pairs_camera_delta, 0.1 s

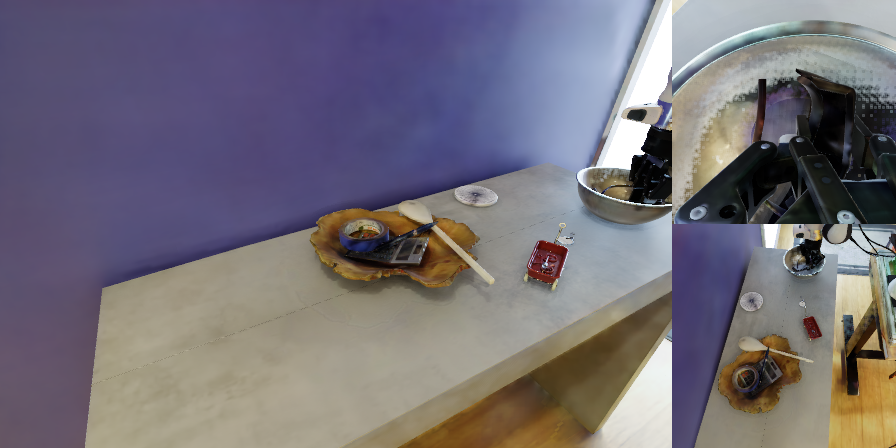R 664 -46 778, 2 85 53, -21 53 -83, 31. Camera 436, -2 -84 -54

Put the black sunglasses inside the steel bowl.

position x=+0 y=+0 z=+0 rotation rx=+0.0 ry=+0.1 rz=+0.0 grip=-27
